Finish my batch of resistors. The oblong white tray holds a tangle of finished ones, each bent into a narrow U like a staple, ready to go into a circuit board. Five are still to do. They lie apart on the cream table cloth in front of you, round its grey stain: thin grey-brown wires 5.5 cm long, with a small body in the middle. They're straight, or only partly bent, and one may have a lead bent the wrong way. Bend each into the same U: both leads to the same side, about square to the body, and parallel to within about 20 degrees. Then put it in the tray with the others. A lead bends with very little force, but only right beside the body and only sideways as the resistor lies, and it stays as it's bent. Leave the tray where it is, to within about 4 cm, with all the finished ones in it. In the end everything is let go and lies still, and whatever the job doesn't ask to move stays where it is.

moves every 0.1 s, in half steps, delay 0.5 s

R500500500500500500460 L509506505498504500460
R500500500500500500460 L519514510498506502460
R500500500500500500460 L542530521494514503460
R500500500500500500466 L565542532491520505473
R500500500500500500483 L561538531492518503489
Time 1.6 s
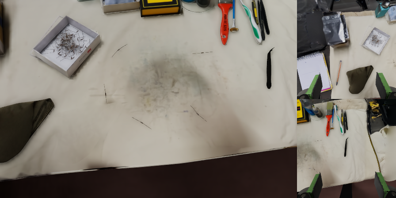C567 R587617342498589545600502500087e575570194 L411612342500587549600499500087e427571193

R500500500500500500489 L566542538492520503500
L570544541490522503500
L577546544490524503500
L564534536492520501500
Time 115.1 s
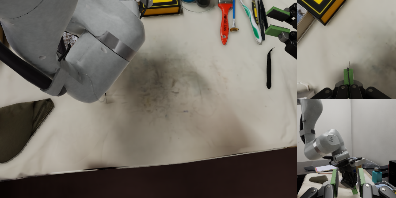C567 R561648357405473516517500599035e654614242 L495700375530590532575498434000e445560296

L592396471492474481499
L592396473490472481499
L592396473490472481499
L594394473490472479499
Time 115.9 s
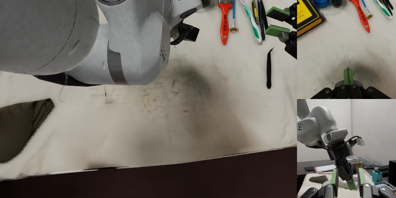C567 R561648357405473516517500599035e654614242 L526674365535587534589480460000e449551276

L602398492494478483499
L581418500497486490499
L560434505499490494499
L543448511500494496499
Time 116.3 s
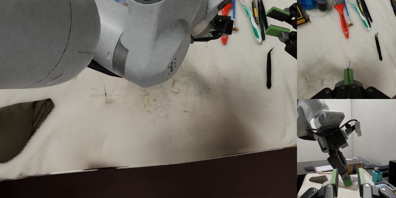C567 R561648357405473516517500599035e654614242 L540664360538585535592471473000e448550271

L535456514
L530462516
L530464516
L532464516
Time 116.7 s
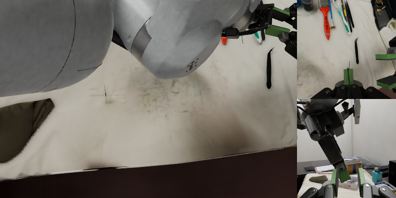C567 R561648357405473516517500599035e654614242 L552654356540584536592464482000e449549269

L532466516
L530468518
L528470519
L524472519
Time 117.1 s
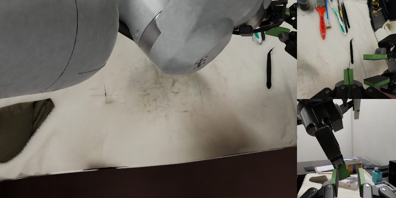C567 R561648357405473516517500599035e654614242 L555652356540584536592464483000e449549269

L522474521
L522474519
L520474519
L520474519
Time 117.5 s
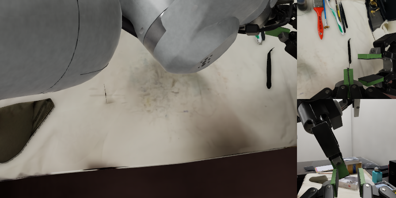C567 R561648357405473516517500599035e654614242 L556651355540584536592463484000e449549268

L518478516
L513486512
L507494507
hold
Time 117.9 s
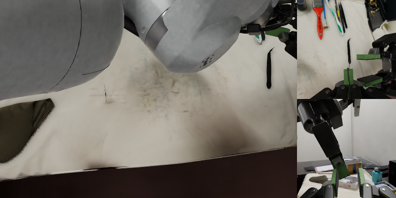C567 R561648357405473516517500599035e654614242 L557650356540584536592463484000e450549269

hold
L496502498
hold
hold
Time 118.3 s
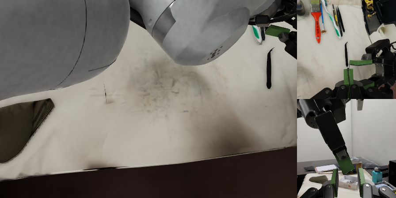C567 R561648357405473516517500599035e654614242 L559647358540583538592463483000e451550268

hold
hold
hold
hold
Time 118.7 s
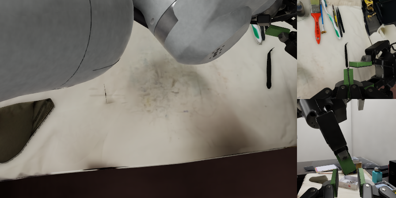C567 R561648357405473516517500599035e654614242 L559648358540584537592464484000e451550269

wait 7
L500496498
L500496498
R494504503 L500496498
R487508507 L500496498
R479510508
R473514509
R467518510
R465518510
R471516507
R473516507
R473514505
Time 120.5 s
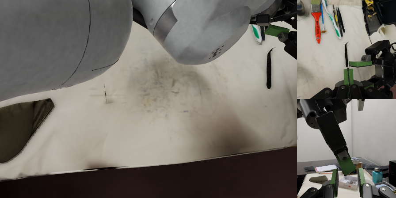C567 R560648357405473516516500599035e654614242 L559648358540584537592463484000e451550269

R475514503
R474514501
R472516499
R474516499
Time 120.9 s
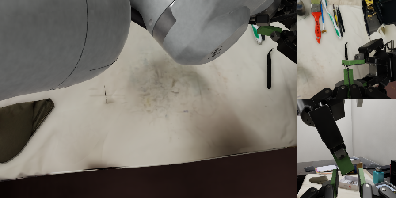C567 R557649358405472516516501599035e654616244 L559648358540584537592463484000e451550268

R476516497
R482514500504504498500
R486512500504504498500
R488512501504504498500
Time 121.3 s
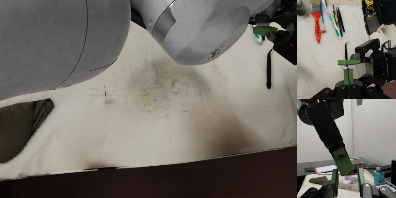C567 R555650358405472516516502599035e655617245 L559648358540584537592463484000e451550268

R490512501
R490512501
R490510501
R492506501
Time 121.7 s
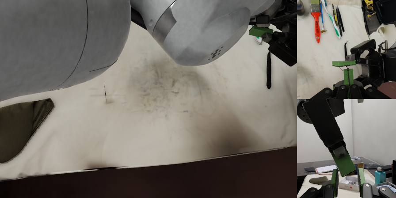C567 R554650358405472516516502599035e655617246 L559648358540584537591463484000e451550268

R496502502
hold
R502498502
R504498502
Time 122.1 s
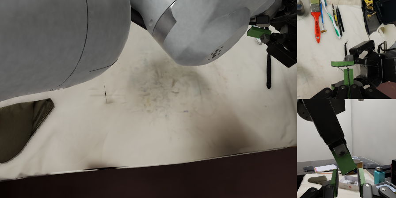C567 R553651358405473516517500599035e655617246 L559648358540584537591463483000e451550268

R504498502
R504498502
hold
hold
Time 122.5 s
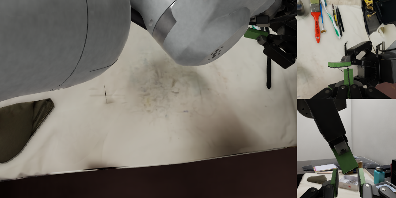C567 R552652358405473516517500599035e655618246 L559648358540584537591463483000e451550268

R502498500500500500476
R504498500500500500476
R504500500500500500477
R502498500500500500494
R502498500
R502498498
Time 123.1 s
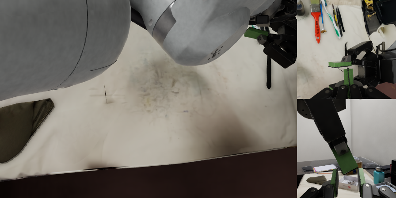C567 R552652358405472517517500599034e655618246 L559648358540584537591463483000e451550268

R502500498
hold
R502500498500500500533
R502500500500500500533
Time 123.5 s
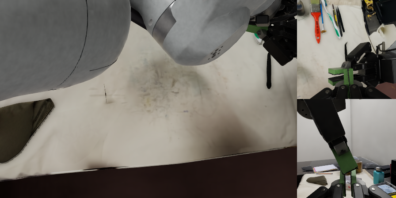C567 R552652358405472517517500598011e655618246 L559648358540584537591463483000e451550268

R502500500500500500532
R500500498500498500519
R500500498500498500505
hold
hold
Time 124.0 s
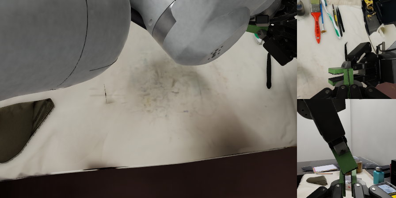C567 R552652358405472517517500598026e655618246 L559648358540584537591463483000e451550268

hold
L498498502
L494494501
L479492504498498500499
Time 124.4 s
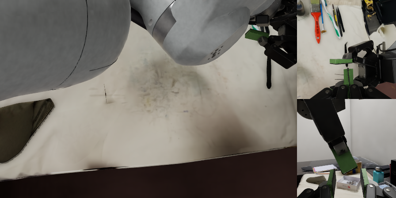C567 R552652358405472517518500598044e655618246 L559648358540584537591463483000e451550268

L465490506
R502500500 L439498509494498503499
R506498499 L415508506491500505499
R508498499 L420510498491500505499
R514496498 L414518494491500505499
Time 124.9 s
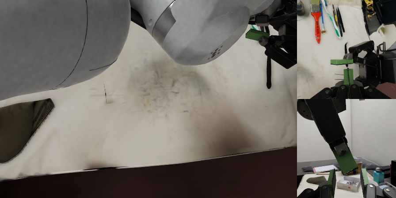C567 R553651358405472517517500599044e655618246 L559648358540584537592463484000e450550269

R521492496 L411526489489500505499
R525490495 L404534490489500507499
R523492495 L423526489491500505499
R523492493 L421526490491500505499
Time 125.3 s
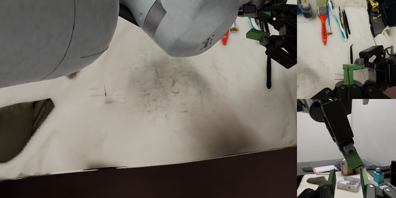C567 R553651358406471516517500599044e655618246 L550649363538585536593465486000e448549269

R523492491 L419526490489500505499
R525490491497498496500 L408532495489498507499
R521492492495498495500 L422524493491498505499
R517494492495498495500 L420524492491498505499
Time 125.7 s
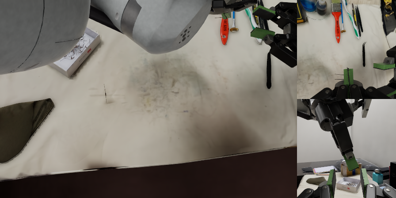C567 R556650358406471516517499598044e655617245 L539654364535588533594468487000e444548269

R513496492495498495500 L418526492489500505499
R511498493494498497500 L408530493489500505499
R509498493494498497500 L422522493492500503499
R507500495 L420524492491500505499
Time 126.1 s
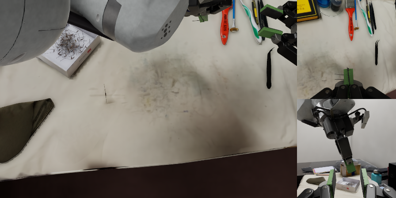C567 R559648358406471516518498598044e654616243 L528659366531590530595471490000e442547270

R505500495 L421526490489500505499
R505500495 L412530493489498505499
R503500494 L426522493492498503499
R503500494 L424524493492498503499
